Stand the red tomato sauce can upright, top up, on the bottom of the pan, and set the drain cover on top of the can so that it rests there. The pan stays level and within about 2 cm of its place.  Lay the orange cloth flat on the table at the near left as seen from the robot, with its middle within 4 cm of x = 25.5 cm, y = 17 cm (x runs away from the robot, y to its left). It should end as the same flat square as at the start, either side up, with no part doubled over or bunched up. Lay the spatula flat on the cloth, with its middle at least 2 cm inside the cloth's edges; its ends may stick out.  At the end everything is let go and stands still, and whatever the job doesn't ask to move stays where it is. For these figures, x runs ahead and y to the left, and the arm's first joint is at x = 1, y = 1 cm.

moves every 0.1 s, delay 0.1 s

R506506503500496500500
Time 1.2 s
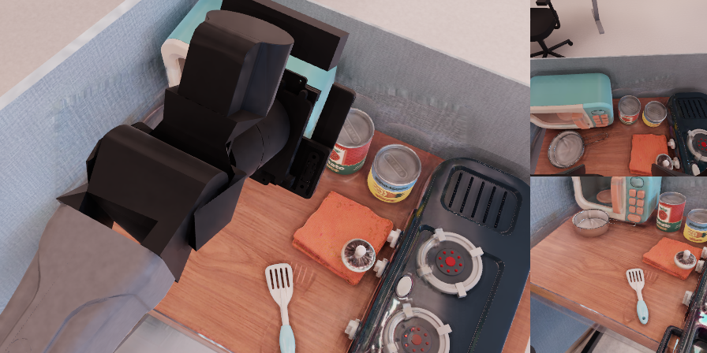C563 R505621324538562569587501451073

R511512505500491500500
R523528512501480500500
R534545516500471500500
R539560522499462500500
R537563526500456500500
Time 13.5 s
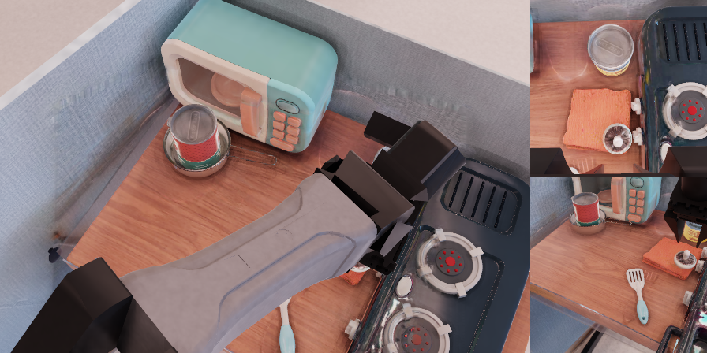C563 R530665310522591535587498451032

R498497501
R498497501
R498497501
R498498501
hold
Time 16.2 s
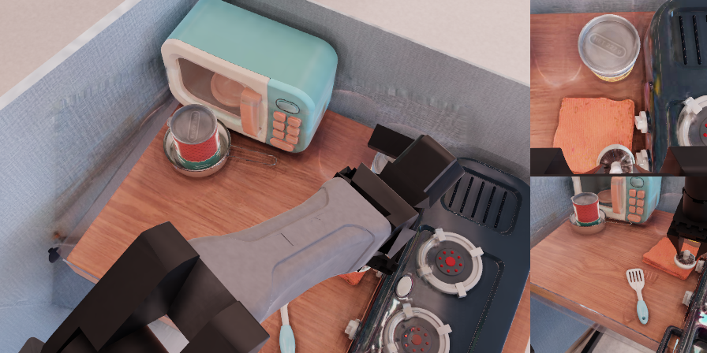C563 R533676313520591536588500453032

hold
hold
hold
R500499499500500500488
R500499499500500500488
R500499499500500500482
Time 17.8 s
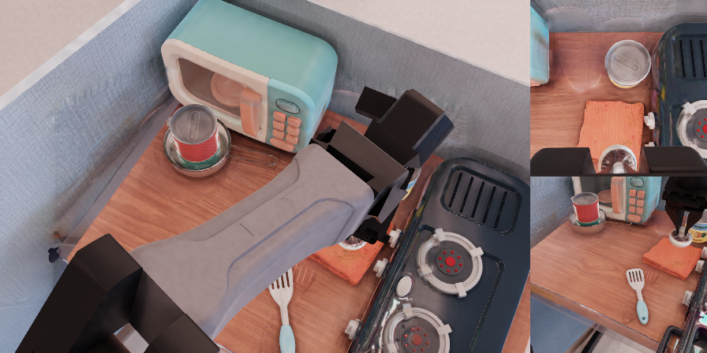C563 R524659322521590538589498455010

R438467541498502503490
R440472540498502502490
R443475541498501501490
R443487543497497501490
R442497543496493502490
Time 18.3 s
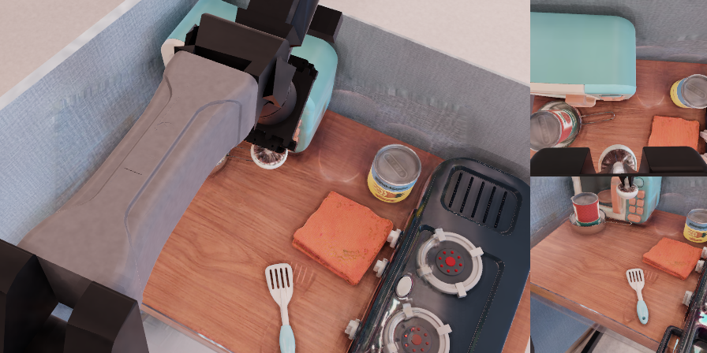C563 R500648340517590541592500462010

R446505539496491502490
R450507537496490501490
R465515528497492500490
R476523521498495500490
R490527510
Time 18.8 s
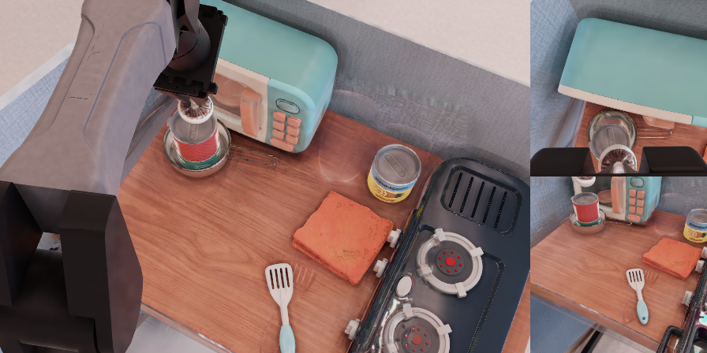C563 R477650355510591540597500477010

R499528507
R503525505
R503520507
R503513508
R503509508
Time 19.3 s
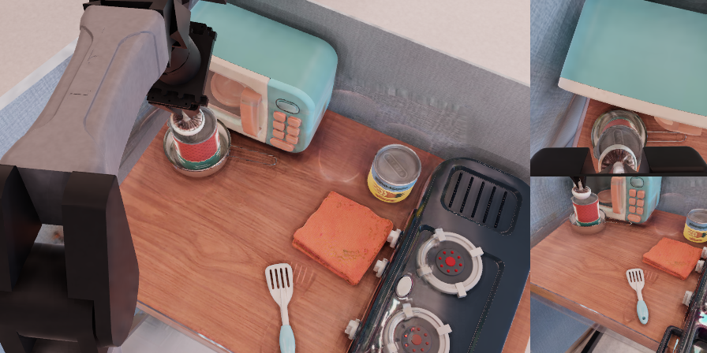C563 R475657355509592539598500478010

R503507506
R502507505
R502508504
R502508503
R502507502
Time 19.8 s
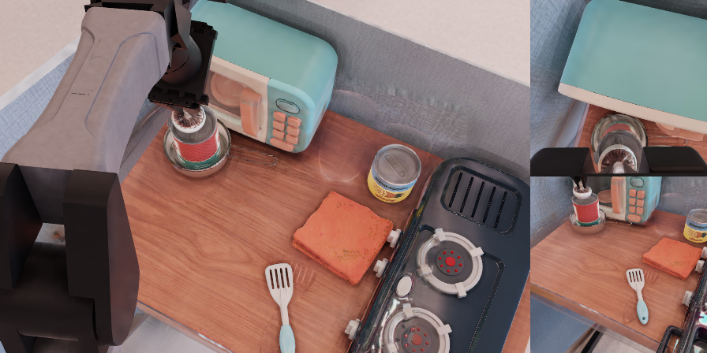C563 R475658356509591540598500478010

R502504501
hold
hold
hold
hold
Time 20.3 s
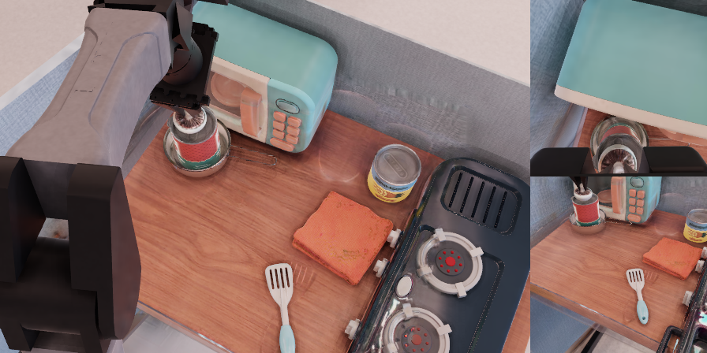C563 R476659357509591540597500478010

hold
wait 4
R499499500500499500514
R499499500500499500512
R499499500500499500523
R499499500500499500508
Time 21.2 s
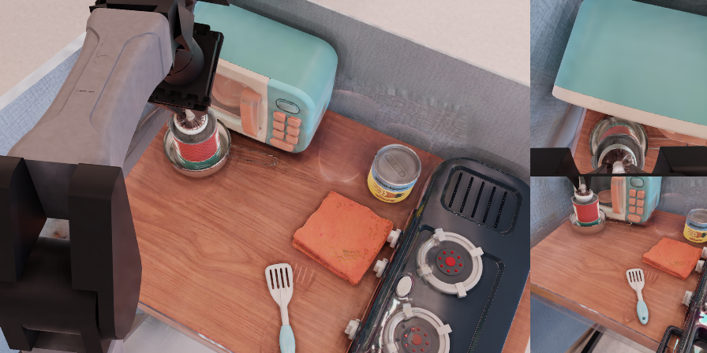C563 R476659357510591540597500477026

R499489496500499500508
R498480492
R500468478499498500500
R504457466499497500500
R515463449499494500500
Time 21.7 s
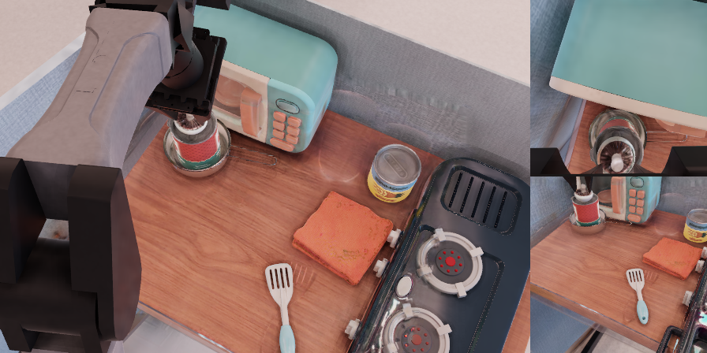C563 R476658353509593536597499478034

R524476434497491501500
R530498422493489501500
R530511421491486502500
R528514425491484502500
R527511428493482502500
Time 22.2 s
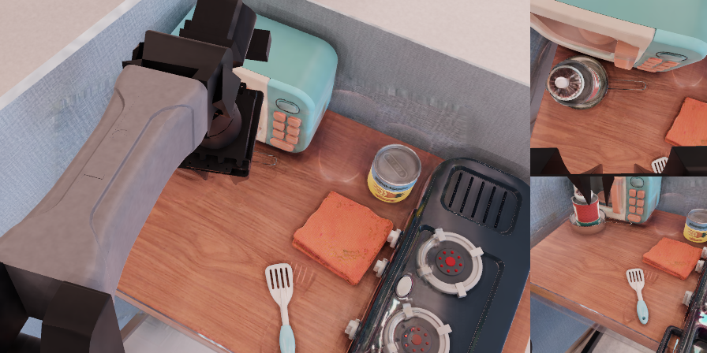C563 R489656327507596528598498482034

R527511432496481502500
R527515433497481501500
R526523437498481501500
R525529442499481500500
R522529455501482499500
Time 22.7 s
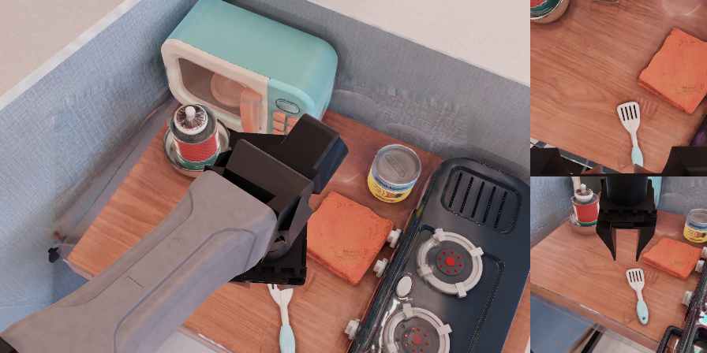C563 R502668293499599516600502496034

R521527468504483498500
R518517485506485496500
R516511494507488496500
R512503503507491496500
R508499507506493497500
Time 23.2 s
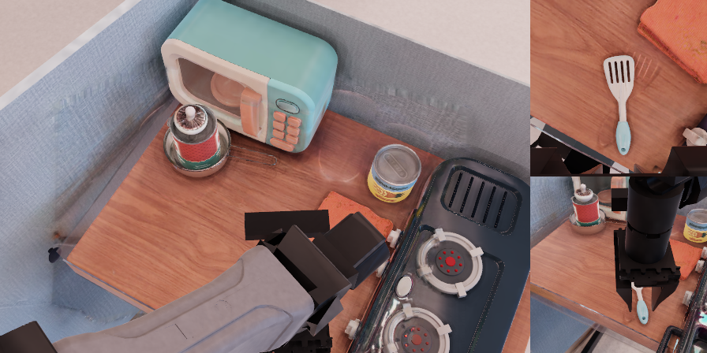C563 R507677281496599515600503506034

R505497507505495497500
R502497506504497498500
R501497505504498499500
R500496505503498499500
R500496504503498499500
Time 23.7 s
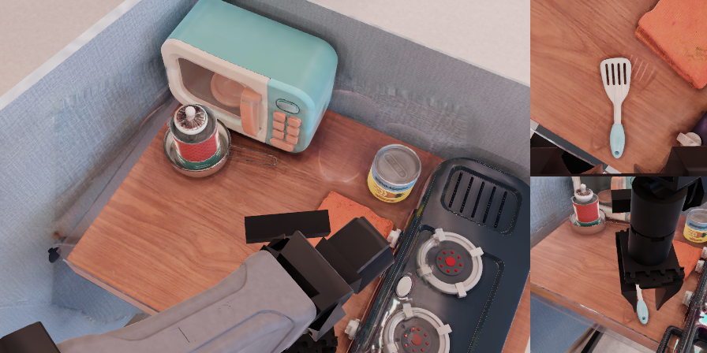C563 R508677282497598518599501510034

R501496503
R501497502
hold
hold
hold
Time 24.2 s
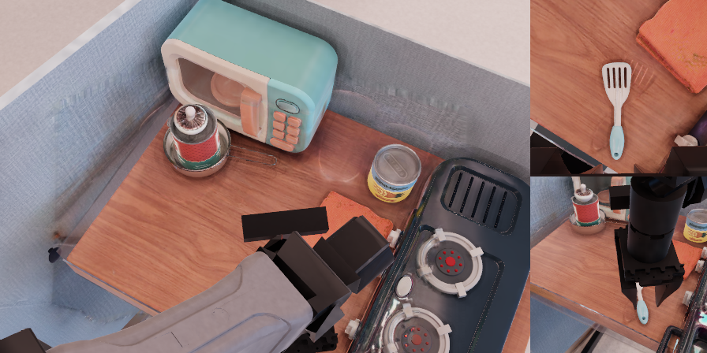C563 R508676283497598520599500512034

R499506503
R498513506
R498520508500501500500
R497525508
R498524507
R499520506
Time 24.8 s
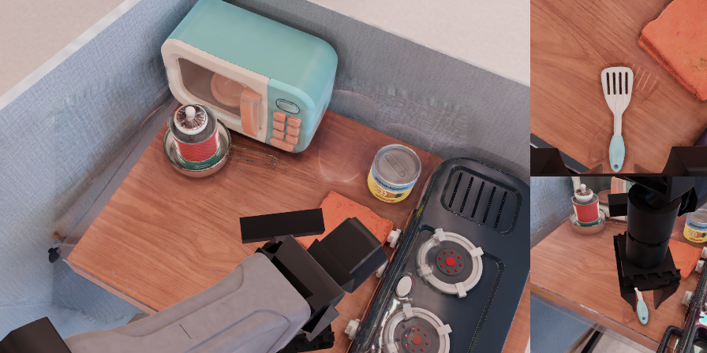C563 R508681285498598521599500512034

R500515505
R500513504
R499511502
R498509500498502501500
R497506500498502502500
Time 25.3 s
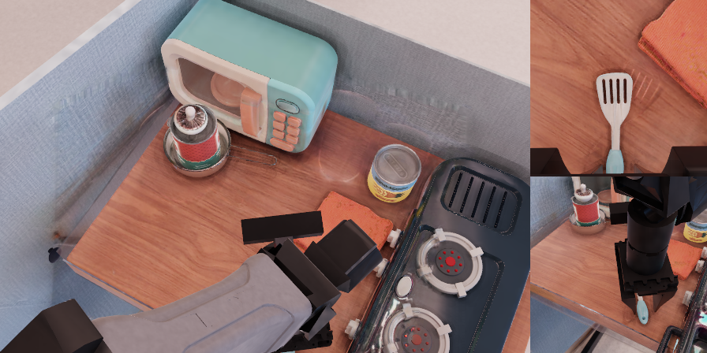C563 R508685286499598522599498512034

R497506499498502502500
R497506499497501502500
R497505499497501502500
R497504499
R497504499
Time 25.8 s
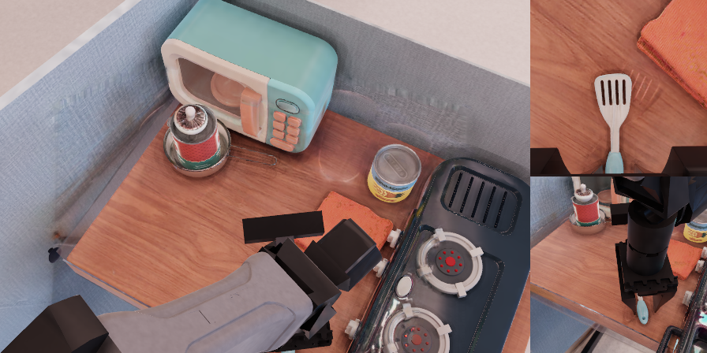C563 R508686286499598521599498511034

R497504499
R497504499
R497499499499500502490
R497495499499500502490
R499495499499500501485
R499495499499500501493
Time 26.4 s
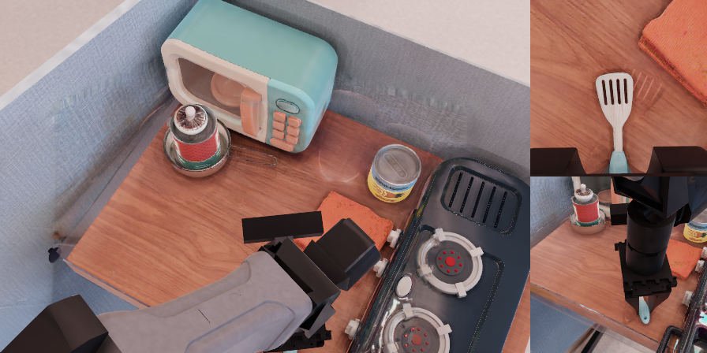C563 R507686286498598520599500511021

R500495500499500500493
R501495501
R501495501
R501495501
R502496501500501500490
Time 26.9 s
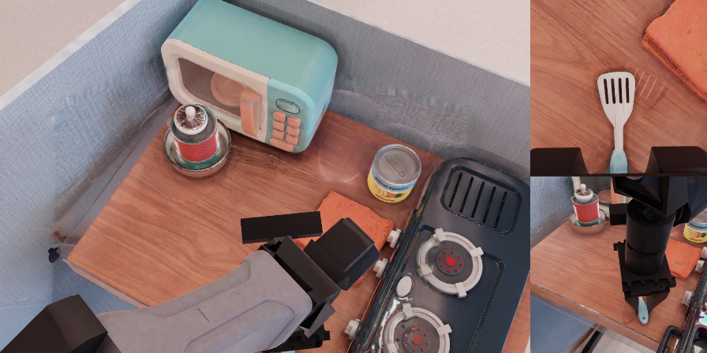C563 R507685286497598520599501511017

R502497500
R501498500
hold
hold
R502488500
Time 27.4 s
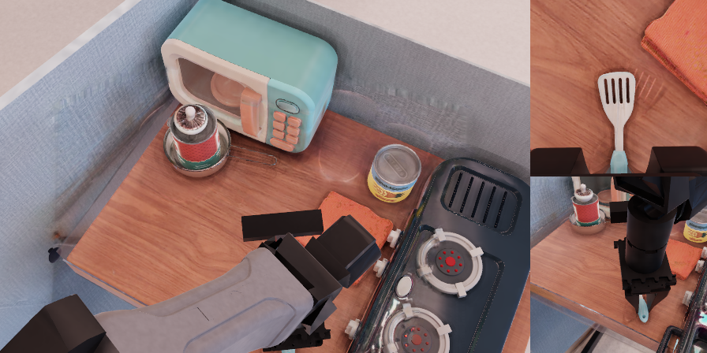C563 R507685286497598519599501510016

R502478500
R506467507501501499490
R509462513500503499490
R519474530499508500490
R526488545498512502490
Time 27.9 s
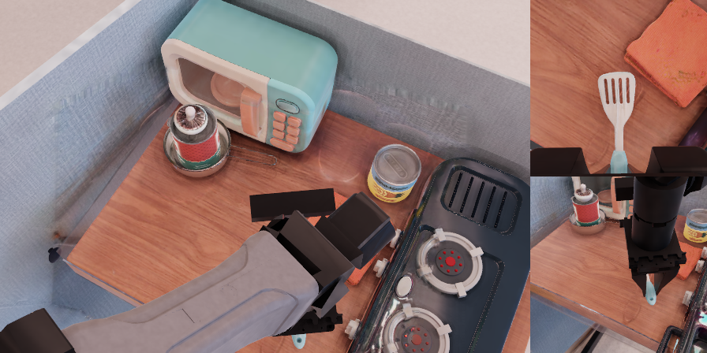C563 R512672292501597523600497507016

R531504554497515504490
R533510555497517504490
R527513545498516502490
R521516536498514502490
R509524518498509502490
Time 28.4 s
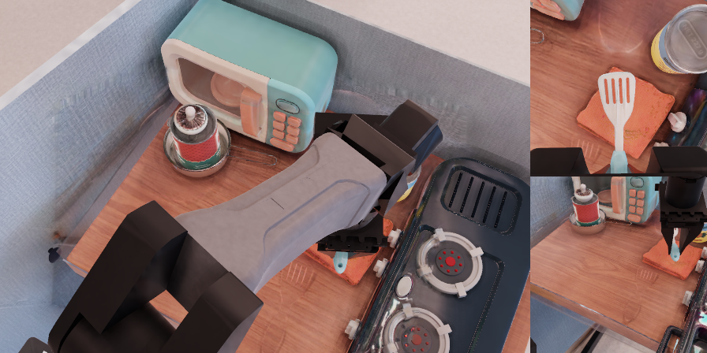C563 R526673314503598522600499491016

R503531507497506502490
R498530500498503502490
R498527499
R497522499
R498517500
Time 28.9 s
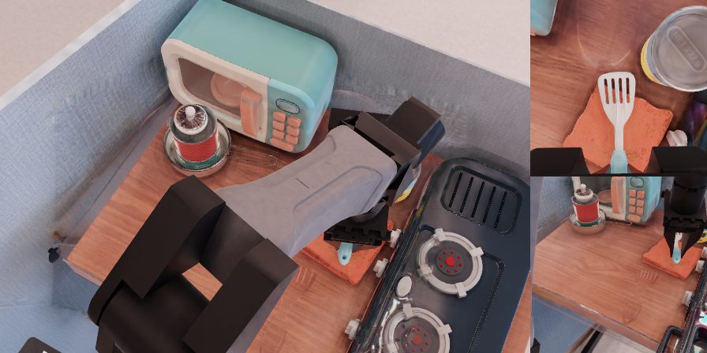C563 R527679316503598521599500486016

R498513500
R497513499
R496513498
R496513498
R496511497
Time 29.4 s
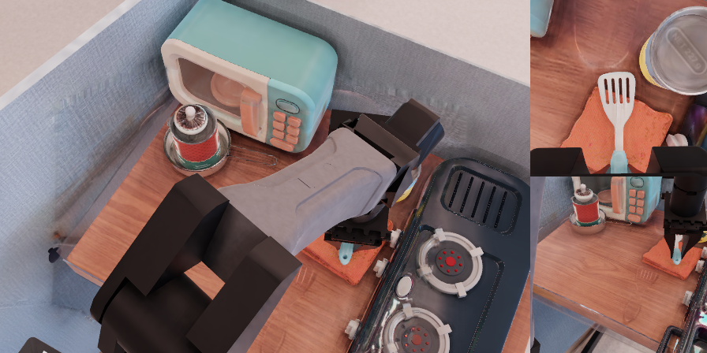C563 R527681316503598521599500485016

R497507498
R499503500
hold
hold
hold
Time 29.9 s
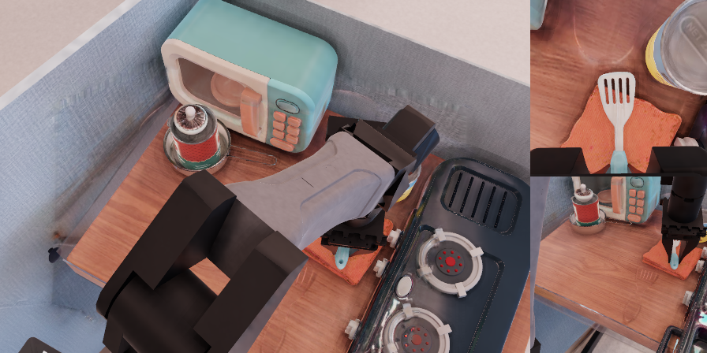C563 R527683316502598520599501486016

hold
hold
R500499499499500500514
R500499499499500500510
R500498499500500500524
R500497499500500500510
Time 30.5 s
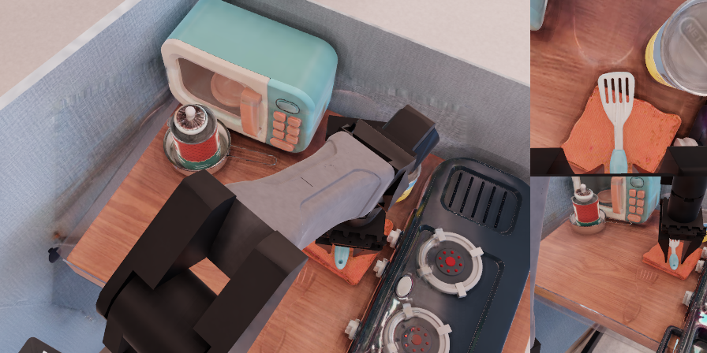C563 R527683316502598520599500486031

R500497499500500500518
R500496499500500500506
R500498499500500500506
R500501499
R500502499
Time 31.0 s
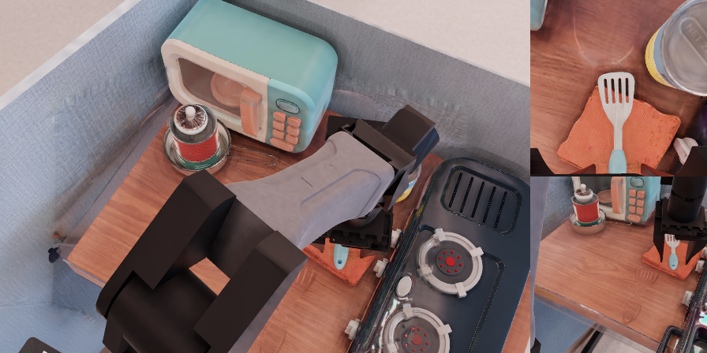C563 R527683316502598520599500486050

R500504499
R500503499
R500503499
R500502499
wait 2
R500502500
R500503500
R500503499
R500503499
R500503500
R500503500
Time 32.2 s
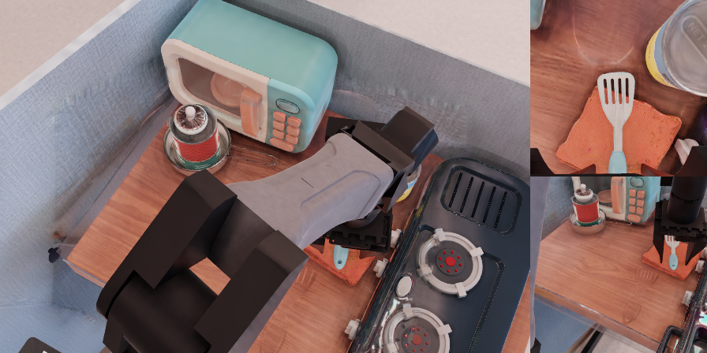C563 R527684316503598520599500486050

R500503499
R500502499
R500502500
R500502499
R500502499
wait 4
R493501499
R487500498
R472500497
R457499496
R439499496498500503500
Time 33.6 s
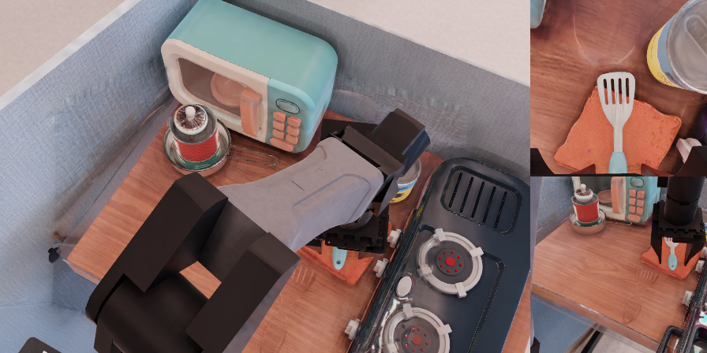C563 R525684316506598521599497486050

R429500495498500505500
R426499495498502504500
R427499495498503504500
R429498495498504504500
R430498496499505504500
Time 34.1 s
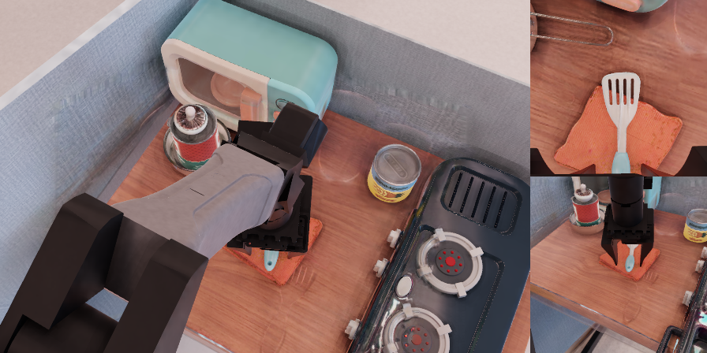C563 R497684316505598521599497490050

R431498496499505504500
R430498496499506503500
R432498496499506503500
R433498496499506503500
R442498495499507503500
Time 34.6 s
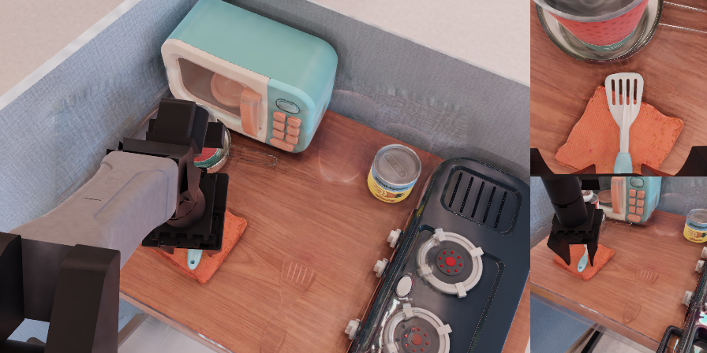C563 R470684317505598521600497492050

R449498495499507503500
R463498494499507503500
R472498493498506503500
R484498493498505503500
R490498494498504502500
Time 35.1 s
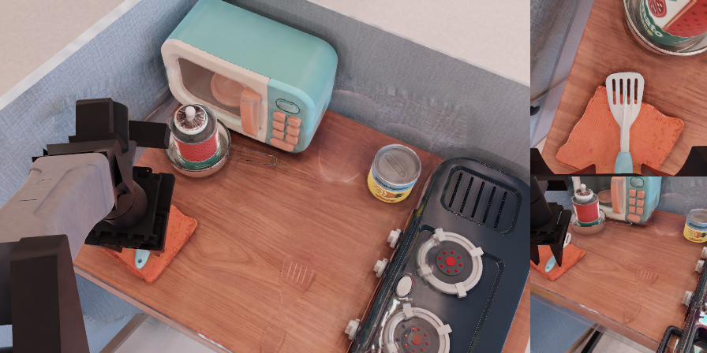C563 R457684317505598521599498488050

R494498494498503502500
R495498494498501502500
R496498494
R496498494
R496498494
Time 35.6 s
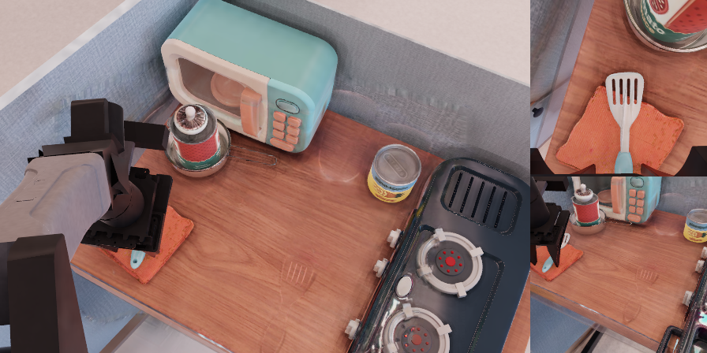C563 R456684317505598521599498486050

R496498494
R497498495
R498498495
R499498496
R500498498
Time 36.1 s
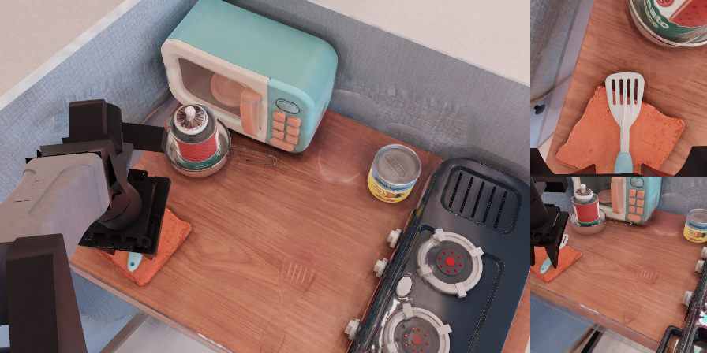C563 R455684316504598519599499486050

hold
R501498501
R501498502
R502498503
R502499504
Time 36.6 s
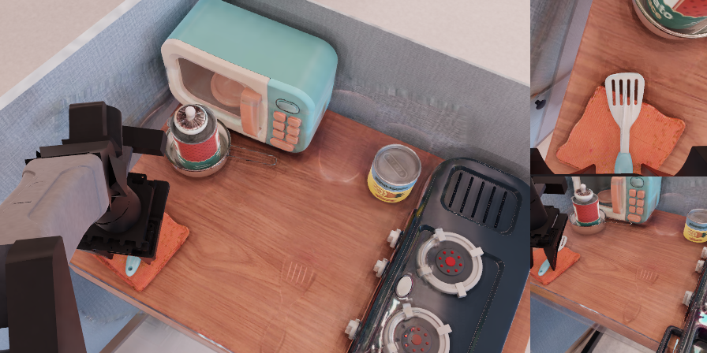C563 R455684314503598518599500486050

R502499505
R502499504
R501499505
R501499504
R501499504
R501499504
R501499504
R500499504
R500493504
R500488504
R500473503
R500459503
R499444500500500499512
R498437494499500499512
